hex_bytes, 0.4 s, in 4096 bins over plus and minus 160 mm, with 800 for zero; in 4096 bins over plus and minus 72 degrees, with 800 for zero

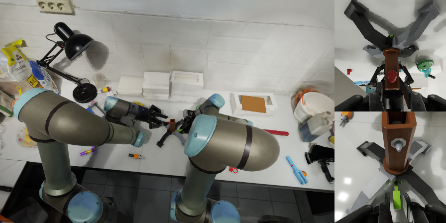R 106 1017 554, -49 87 -4, -4 2 100, 23. L 7 904 551, 87 49 3, -3 0 100, 38. Camera 1053, 1 83 56, 100 -2 0

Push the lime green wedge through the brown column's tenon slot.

7F48057D38038007FAC0E800800800800800800911
